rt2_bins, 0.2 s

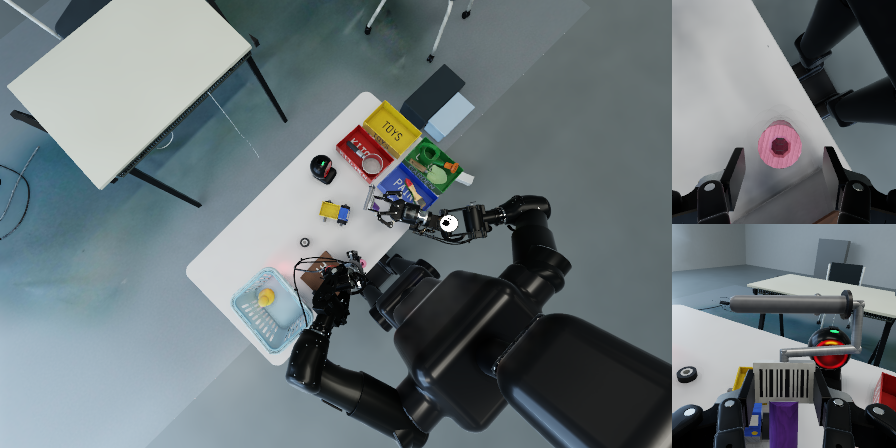R 401 -139 207, 87 45 -18, 47 -88 8, 46. L 260 50 106, -18 -30 -94, -87 49 1, 61. Camera 385 66 1047, 7 -7 -100, -71 -71 0

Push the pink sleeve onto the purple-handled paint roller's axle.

0 128 128 128 128 127 128 255 129 127 128 128 127 127 74
